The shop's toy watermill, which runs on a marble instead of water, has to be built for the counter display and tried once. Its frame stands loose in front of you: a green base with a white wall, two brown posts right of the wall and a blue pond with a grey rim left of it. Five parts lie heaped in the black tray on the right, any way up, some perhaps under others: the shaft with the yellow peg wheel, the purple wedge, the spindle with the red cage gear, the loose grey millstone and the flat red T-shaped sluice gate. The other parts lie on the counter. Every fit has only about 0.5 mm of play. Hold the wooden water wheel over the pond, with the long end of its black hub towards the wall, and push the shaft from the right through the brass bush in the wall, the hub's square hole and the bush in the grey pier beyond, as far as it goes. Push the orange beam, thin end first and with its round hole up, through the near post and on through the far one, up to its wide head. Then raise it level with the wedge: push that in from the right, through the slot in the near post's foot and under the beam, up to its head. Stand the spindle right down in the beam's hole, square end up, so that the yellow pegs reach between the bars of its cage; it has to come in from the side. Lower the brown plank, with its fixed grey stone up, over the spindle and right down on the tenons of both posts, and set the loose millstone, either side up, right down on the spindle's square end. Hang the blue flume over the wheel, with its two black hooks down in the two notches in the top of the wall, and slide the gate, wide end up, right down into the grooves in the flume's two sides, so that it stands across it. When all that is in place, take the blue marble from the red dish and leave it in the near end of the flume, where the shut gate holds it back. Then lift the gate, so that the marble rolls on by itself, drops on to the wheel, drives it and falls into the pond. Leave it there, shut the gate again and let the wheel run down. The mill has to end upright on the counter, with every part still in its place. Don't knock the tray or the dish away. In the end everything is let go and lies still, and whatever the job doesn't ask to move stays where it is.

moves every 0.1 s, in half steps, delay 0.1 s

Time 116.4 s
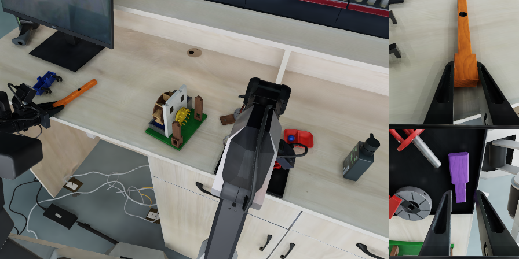C551 R536666349494600498463496407023 L394675414559527576579500439022

R524486497510504508513
R522486498509502506507
R518486498509502506500
R520484500509502504500
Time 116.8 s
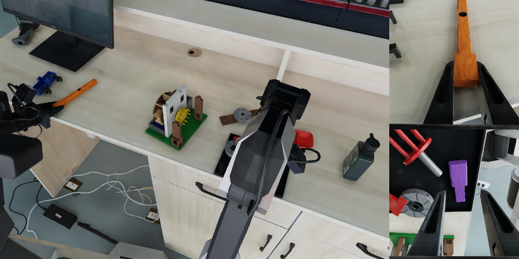C551 R539665348487599502463497407035 L394675414559527576579500439022

R518484498507502505500
R518488500507502505500
R513492502506502501500
R509494502
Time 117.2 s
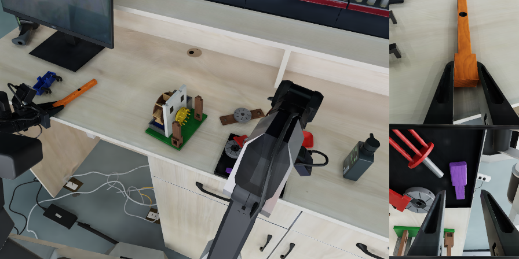C551 R541663348483598505462498407035 L394675414559527576579500439022

R505494503
R505494505
R505494505
R505496503
R505496503
R502498502
